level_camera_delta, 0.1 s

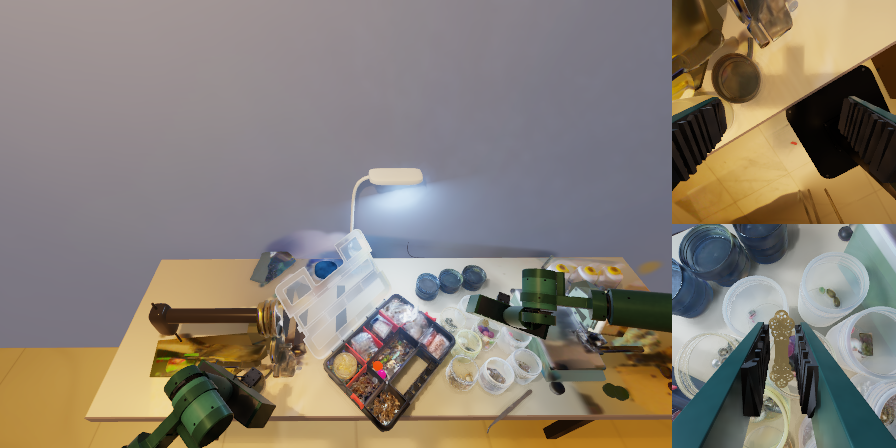R 406 779 436, 15 85 51, 92 7 -39, 17. L -187 782 231, 13 97 21, 86 0 -51, 80. Base. Camera 899, 0 71 71, 100 1 0

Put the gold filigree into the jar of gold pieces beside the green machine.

R539494460494487498497 L500500500500500500500 B500500500
